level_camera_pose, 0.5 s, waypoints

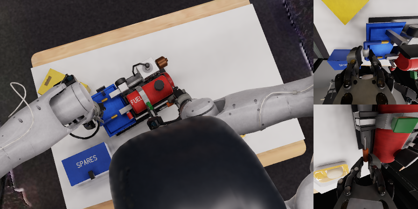R 62 1154 246, -24 89 40, -45 -46 76, 13. L -184 1159 196, 9 99 5, 85 -11 52, 17. Camera 1270, 0 98 20, 100 0 0
R516788312476589540455454576013 L454790299509599505585489552017

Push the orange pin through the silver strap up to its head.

R514789310476588540455453576000 L456790300508599506585490552000
